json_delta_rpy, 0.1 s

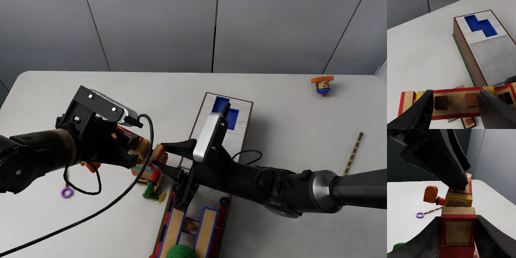R 235 65 199, 39 91 -16, 92 -37 12, 31. L 266 144 227, 64 -40 -66, -49 -87 4, 45. Camera -35 5 665, 58 1 -81, 1 -100 0

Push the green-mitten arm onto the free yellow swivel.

{"right": {"position": {"x": 1.1, "y": 2.2, "z": -0.5}, "rotation": {"roll": 0.1, "pitch": 0.0, "yaw": 0.1}, "grip": 0.19}, "left": {"grip": 0.32}}
